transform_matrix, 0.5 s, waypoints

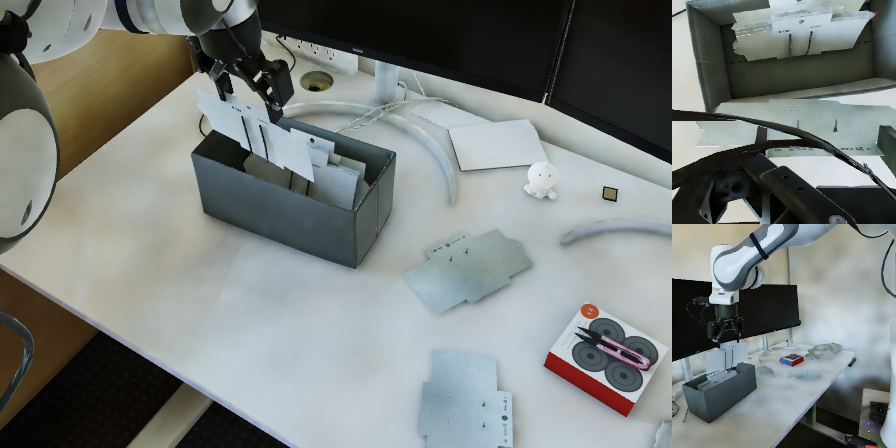R 614 66 279, 17 -4 -98, -21 -98 1, 79. Camera -72 -336 915, 62 25 -74, 38 -93 0
matrix: 0.964 -0.206 0.171 0.614 -0.201 -0.979 -0.043 0.066 0.176 0.007 -0.984 0.279; gripper: 0.079

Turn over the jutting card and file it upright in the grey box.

matrix: 0.985 -0.072 -0.156 0.691 -0.071 -0.997 0.008 0.041 -0.156 0.003 -0.988 0.193; gripper: 0.067
